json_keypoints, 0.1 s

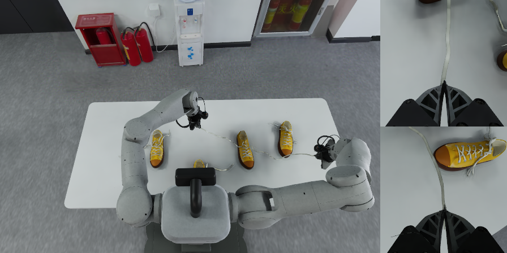R 298 -629 165, 28 3 -96, 88 -40 25, 3. L 497 -32 135, -7 -25 -97, -97 26 0, 3. Camera -129 1 1268, 49 2 -87, -1 -100 -2
{"right": {"points": [264.6, -632.0, 279.9, 288.4, -624.1, 162.0, 308.4, -633.1, 167.6]}, "left": {"points": [505.0, -2.0, 251.0, 486.0, -29.5, 135.2, 508.0, -35.3, 135.2]}}

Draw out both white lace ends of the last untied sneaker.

{"right": {"points": [259.5, -590.5, 255.8, 280.1, -581.5, 137.5, 297.3, -590.9, 141.5]}, "left": {"points": [500.9, -19.7, 232.9, 482.6, -47.9, 117.2, 502.0, -53.0, 117.2]}}
